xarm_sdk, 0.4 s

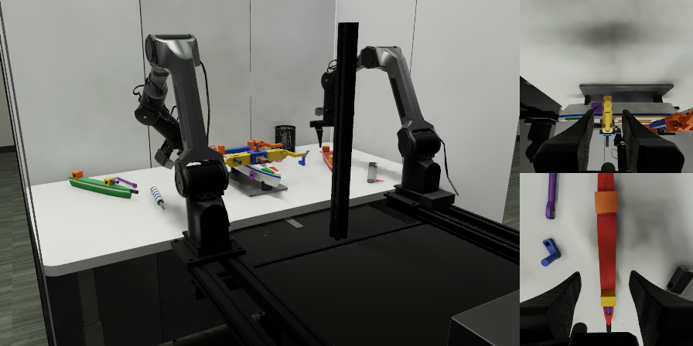R 426 -344 80, 2 0 -100, -47 -88 -1, 56. L 342 156 106, 1 -69 -73, 100 1 1, 31. Camera -816 626 453, 84 -46 -29, -49 -87 -1
right.set_servo_cartesian([425.8, -344.3, 79.8, -179.5, -1.1, -28.0])
right.set_gripper_position(476)
left.set_servo_cartesian([342.2, 156.3, 106.1, 179.4, 43.5, 89.9])
left.set_gripper_position(262)

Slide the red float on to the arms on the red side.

right.set_servo_cartesian([419.4, -342.8, 64.8, -179.8, 0.1, -27.4])
right.set_gripper_position(481)
left.set_servo_cartesian([342.1, 156.3, 106.0, 179.5, 43.5, 89.9])
left.set_gripper_position(268)
